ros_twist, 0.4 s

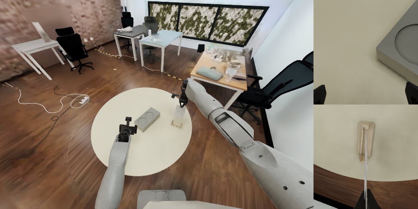R 728 -165 228, -22 7 -97, 94 -27 -23, 2. L 587 285 133, 76 8 -64, -2 -99 -14, 89. Base. Camera 159 63 893, 66 -1 -75, -1 -100 1

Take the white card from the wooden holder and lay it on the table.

right_twist: {linear: {x: -0.022, y: 0.014, z: 0.015}, angular: {x: 0.08, y: -0.20, z: 0.20}}
right_gripper: {position: 0.000}
left_twist: {linear: {x: 0.000, y: 0.000, z: 0.000}, angular: {x: 0.00, y: 0.00, z: 0.00}}
left_gripper: {position: 0.089}
cmd_vel: {linear: {x: 0.000, y: 0.000}, angular: {z: 0.000}}
